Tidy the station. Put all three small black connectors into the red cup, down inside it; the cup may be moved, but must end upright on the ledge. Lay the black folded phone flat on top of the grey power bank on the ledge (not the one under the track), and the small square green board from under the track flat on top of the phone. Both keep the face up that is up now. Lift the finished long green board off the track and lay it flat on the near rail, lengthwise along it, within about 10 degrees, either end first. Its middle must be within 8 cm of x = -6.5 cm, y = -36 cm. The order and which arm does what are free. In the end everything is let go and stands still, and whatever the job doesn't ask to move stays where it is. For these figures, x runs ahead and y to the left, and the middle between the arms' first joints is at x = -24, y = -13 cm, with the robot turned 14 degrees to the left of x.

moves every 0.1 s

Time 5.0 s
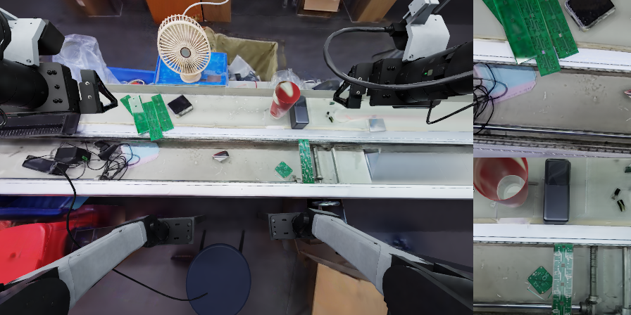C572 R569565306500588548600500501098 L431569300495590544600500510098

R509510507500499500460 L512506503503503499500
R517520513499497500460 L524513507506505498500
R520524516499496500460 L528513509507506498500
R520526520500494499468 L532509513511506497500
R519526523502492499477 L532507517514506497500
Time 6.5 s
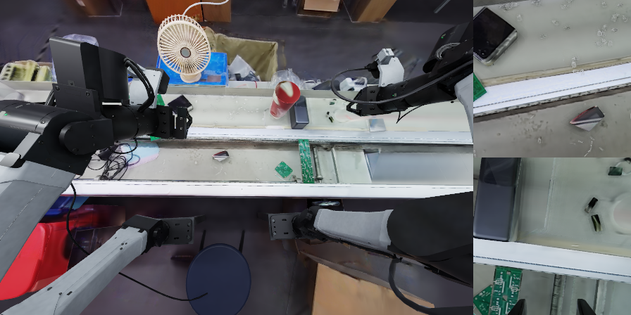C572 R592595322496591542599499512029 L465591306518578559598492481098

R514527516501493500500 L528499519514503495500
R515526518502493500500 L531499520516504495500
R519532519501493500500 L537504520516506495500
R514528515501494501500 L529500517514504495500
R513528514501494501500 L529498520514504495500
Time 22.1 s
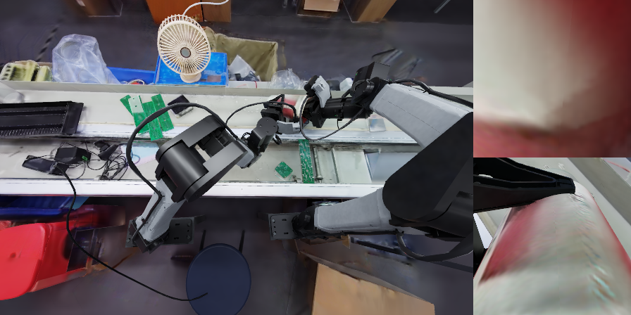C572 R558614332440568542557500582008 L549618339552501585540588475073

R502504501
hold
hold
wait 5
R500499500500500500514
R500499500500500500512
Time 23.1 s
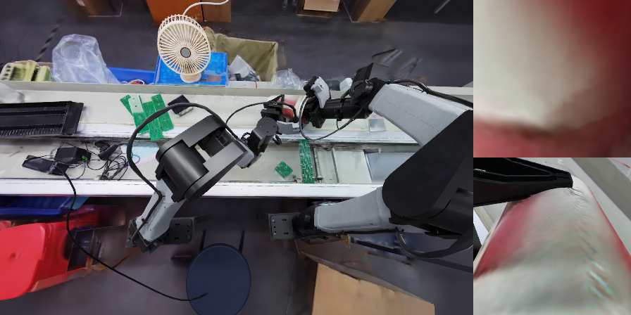C572 R558614332440569541557500582014 L549618339552501585539588475073

R500499500500500500510
hold
hold
hold
R512487492
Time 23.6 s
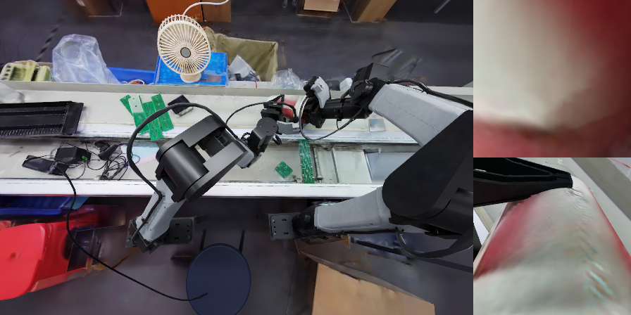C572 R558614332440569541557500582019 L549618339552501585539588475073

R523474484
R529468482498507499500
R528467482496512498500
R522475485493517498500
R523482492491521498500
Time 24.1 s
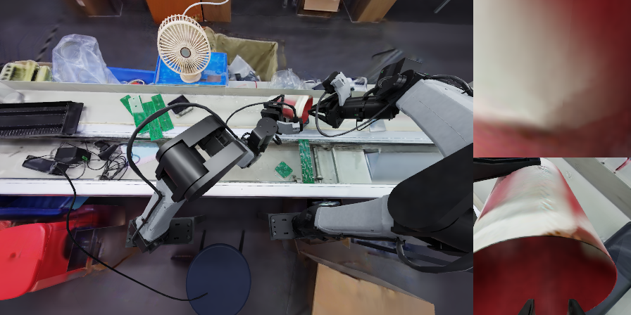C572 R568607328447572545567503574019 L549618339552501585539588475073

R527493499490524498500
R531499504489526497500
R530501508490527496513
R531502512491528496513
R531504514491528495508
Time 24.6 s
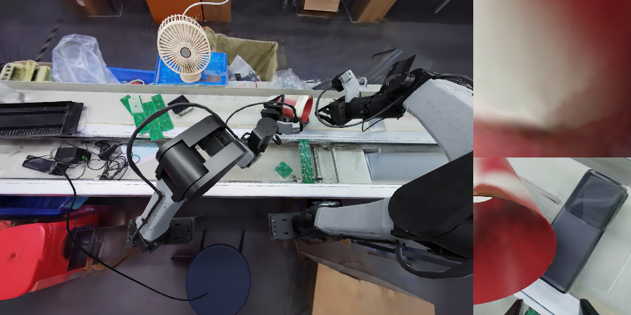C572 R577609328463580546586511550031 L549618339552501585539588475073

R531506516491529495500
R531509518491529495500
R530512518491529496500
R529512518492528495500
R529510518492528495500
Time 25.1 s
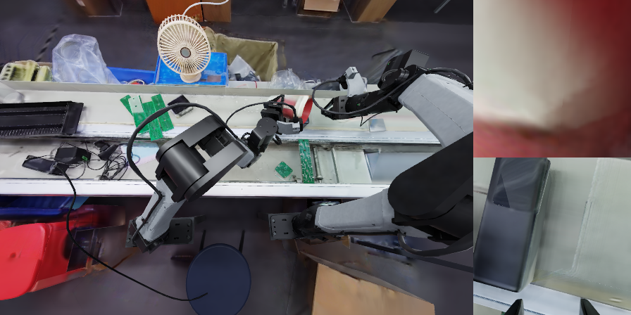C572 R586615332481588543598513517032 L549618339552501585539588475073

R529509518492528495500
R529509518492528495500
R529510517492528494500
R527510515492527495500
R520506510494521496500
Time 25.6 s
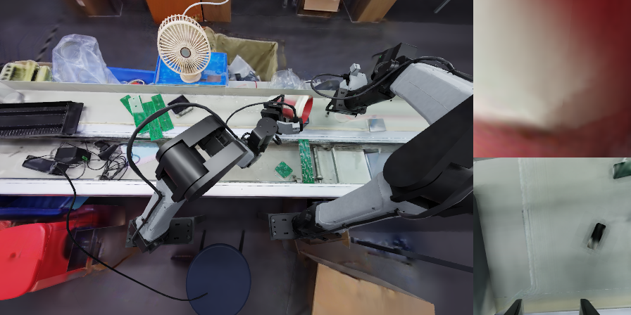C572 R595620339498594535599508485032 L549618339552501585539588475073

R518505507494519496500
R516504505494517496500
R515504506494515496500
R513505504495513497500
R512504502495512497500
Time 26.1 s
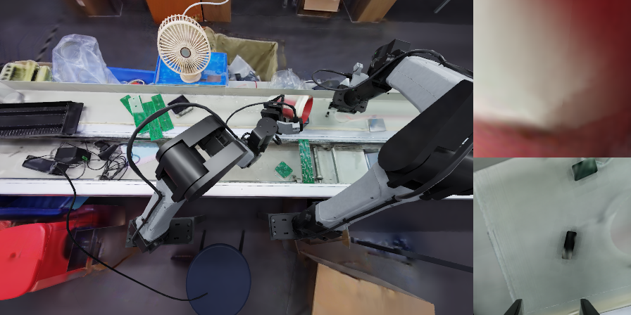C572 R600622341506596528594504467032 L549618339552501585539588475073

R511503503496511497500
R511502504496510497500
R510503504496510497500
R508502502497508498500
R506501501498506498500
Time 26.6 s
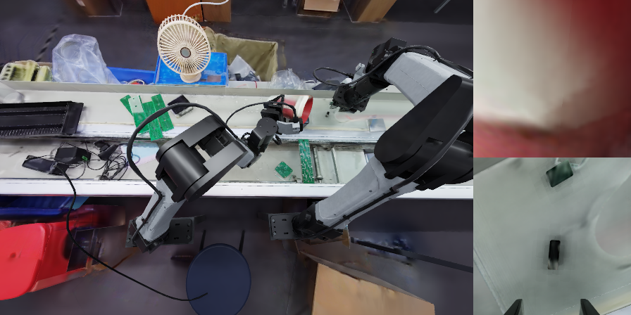C572 R602624342509597523590502456032 L549618339552501585539588475073

R504499500498503498500
R503498501499502498500
R503498501
R503499501
R502499501
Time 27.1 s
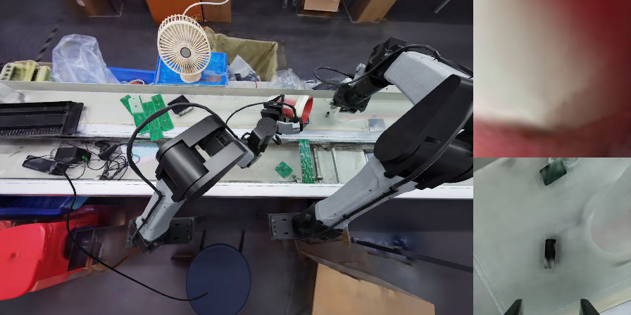C572 R603624342511597522589501454032 L549618339552501585539588475073

R502499501
hold
hold
hold
hold
R502511505500502500500
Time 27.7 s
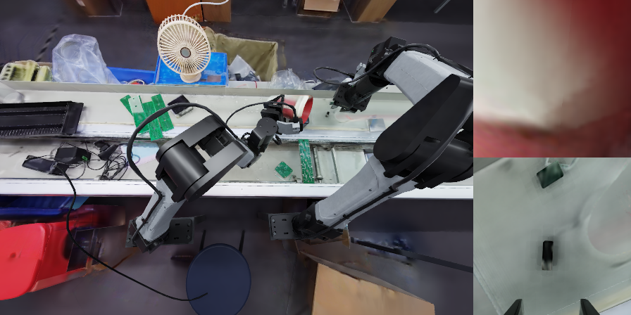C572 R603624342512597522589500454032 L549618339552501585539588475073

R503520508500503500500
R504526511501505500500
R504519510502504499500
R504514509503503499500
R504512507502501499500
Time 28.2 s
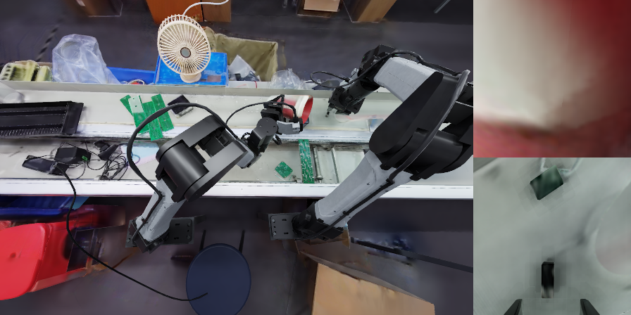C572 R604631345512597520587499451032 L549618339552501585539588475073

R503515506
R502516504
R502512504
R502510504
R503509504
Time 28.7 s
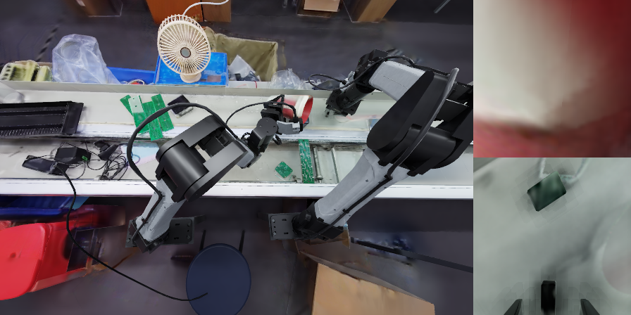C572 R605635346512597520587499451032 L549618339552501585539588475073

R503511503
R502510502
R502508501
R501506500
R501505499
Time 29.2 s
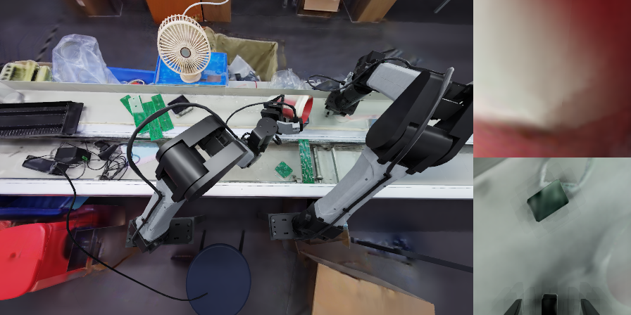C572 R605637347512597521587499451032 L549618339552501585539588475073

R501505499
R500505498
R500505498
R500503498
hold
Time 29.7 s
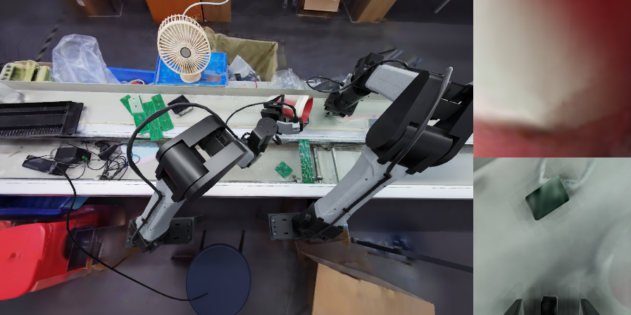C572 R605638347513597521587499451032 L549618339552501585539588475073

hold
hold
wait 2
R501500499500500500491
R501500499500500500491
R501500500500501500485
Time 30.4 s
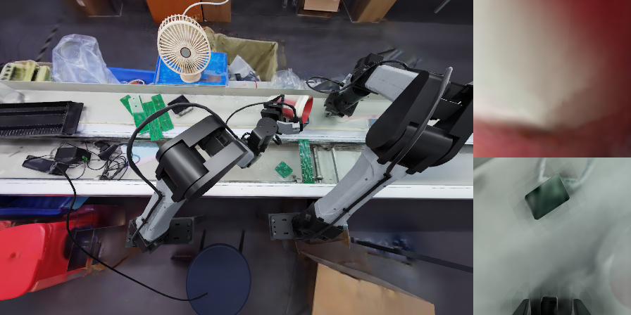C572 R605638347512597521587499451022 L549618339552501585539588475073

R500499500501500500490
R500499501501500500480
R500499500501500500485
R500498501501500500492
R500498501501500500492
R498484498501500501493
R496469496501500503493
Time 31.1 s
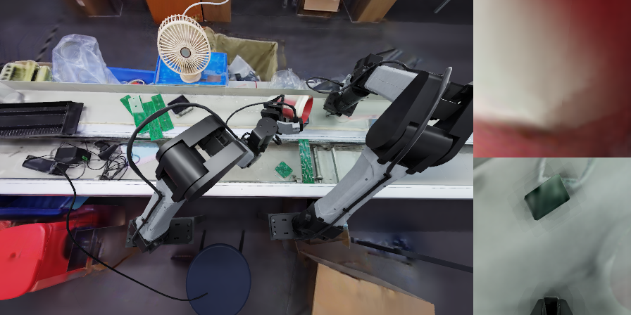C572 R605639347512597520587499451008 L549618339552501585539588475073

R485456488503500511493
R475443483506499518493
R466437479509499523493
R459441474509499526493
R451452469507498529493
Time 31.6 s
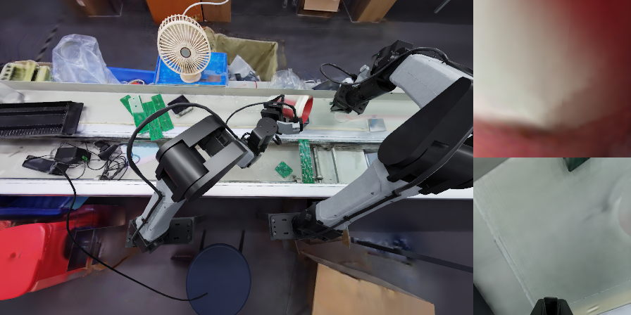C572 R598622340494596528585520452008 L549618339552501585539588475073

R448459467506498531493
R447460468506498531493
R447457469507499531493
R447459474508498530493
R447463478508498529493
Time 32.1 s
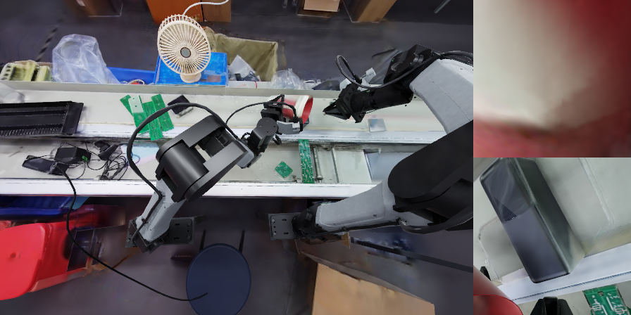C572 R581610329463586534574549455008 L549618339552501585539588475073

R454470483506499524493
R456485493505499523493
R458494502506499521493
R460501508506499519493
R470496510507499514493
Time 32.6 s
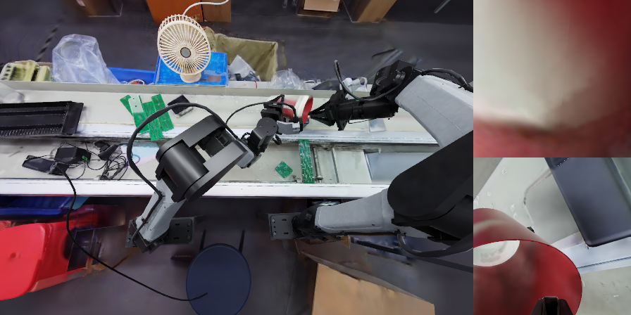C572 R568611326444575536561566456008 L549618339552501585539588475073

R478494513507500509493
R483495514507500506493
R483498512505499504493
R485498510504499504493
R488497509504499503493
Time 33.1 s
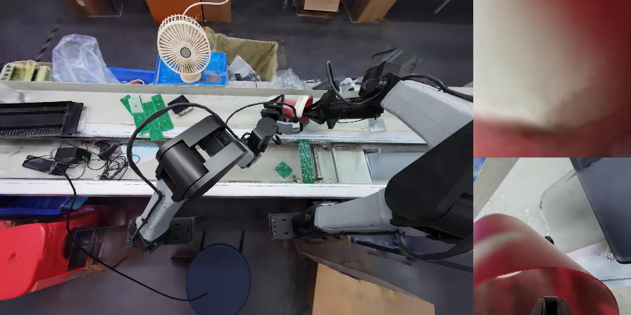C572 R563613329442572539558570458008 L549618339552501585539588475073

R489499507503499503493
R488501506502499504493
R488501506501499503493
R489502506501499503493
R491501504501499503493
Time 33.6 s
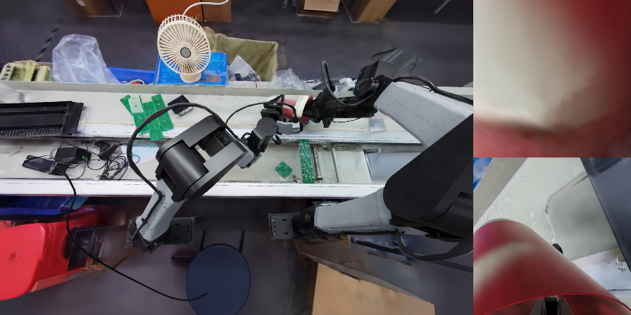C572 R561614331442571540558571459008 L549618339552501585539588475073

R493501503501499503493
R494500502500499503493
R494499501500499503493
R494499501500499503493
R494499501500499503493
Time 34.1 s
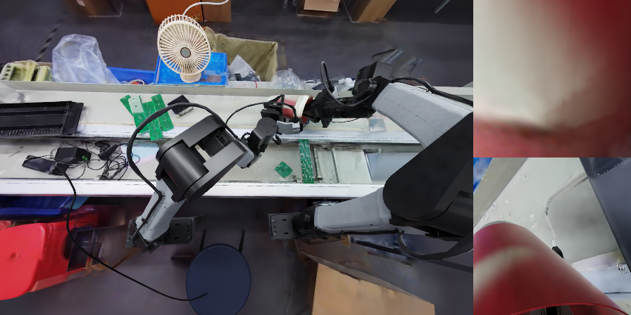C572 R560614332442570541557571459008 L549618339552501585539588475073

R495499501500498503493
R496499500
R498498500
R499497500
R499497500
